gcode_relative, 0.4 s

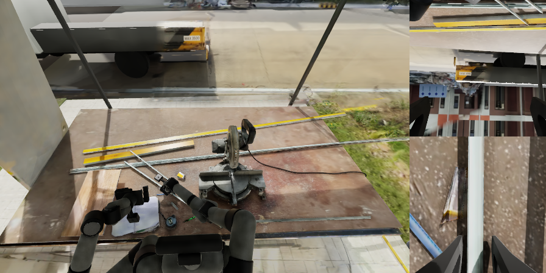R 479 215 19, 28 38 -88, 81 -59 1, 25. L 283 260 418, 80 1 -60, -3 100 -3, 89. Camera -119 -39 1187, 68 -3 -73, -6 -100 -1

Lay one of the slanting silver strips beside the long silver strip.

T1 G91 G1 X-0.6 Y-0.9 Z-0.8 A-0.2 B0.0 C-0.2 S22.9
